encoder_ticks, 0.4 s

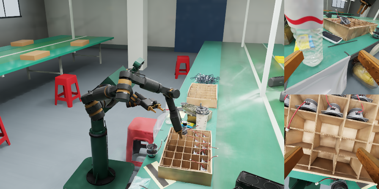R joints 72 61 136 85 -74 47 40, 680 -300 152, 32 7 -94, 15 -99 -3, 72. L joints 36 69 -14 -138 39 61 -52, 467 124 98, 77 -59 -22, -59 -80 10, 72. Base. Camera 776 -1673 897, -22 91 -34, 97 24 0
2866,2745,3596,3020,1202,2587,2500,72,2460,2835,1892,476,2495,2744,1452,72,0,0,2048

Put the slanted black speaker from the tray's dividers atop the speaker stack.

2843,2906,3625,2980,1152,2608,2639,72,2460,2835,1892,476,2495,2744,1452,72,0,0,2048
